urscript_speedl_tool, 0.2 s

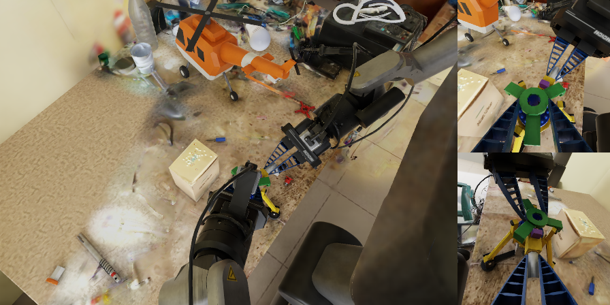R 101 616 294, -76 46 -46, -63 -31 71, 14. L 41 593 236, 27 52 81, 95 1 -32, 40. Camera 733, 0 88 48, 100 0 0

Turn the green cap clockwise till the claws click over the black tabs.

speedl(in_tool([0.000, 0.000, 0.000, 0.00, 0.00, 0.00]), a=5) # right
rq_move(255) # right
speedl(in_tool([0.005, -0.004, 0.000, -0.11, 0.00, 0.07]), a=5) # left
rq_move(255) # left
